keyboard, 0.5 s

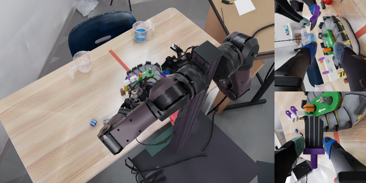R 116 966 720, -77 64 1, 63 75 20, 30. L 63 945 623, 41 46 79, -7 87 -48, 28. Camera 1105, 0 85 53, 100 0 0

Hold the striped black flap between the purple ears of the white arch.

R> a20 r8 s29 k3 e1 j4 x30 L> d5 r10 s16 i7 e5
